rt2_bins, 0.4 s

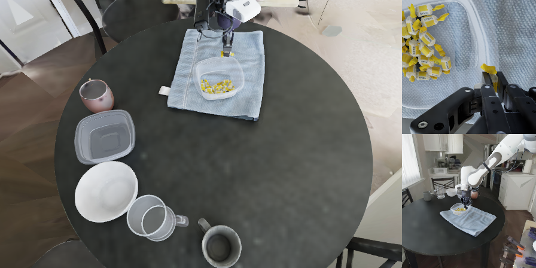R 597 -37 96, 3 3 -100, -100 4 -2, 12. Camera 1220 -106 676, -45 -1 -89, -4 100 0

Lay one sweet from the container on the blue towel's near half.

0 75 158 125 129 129 61 255
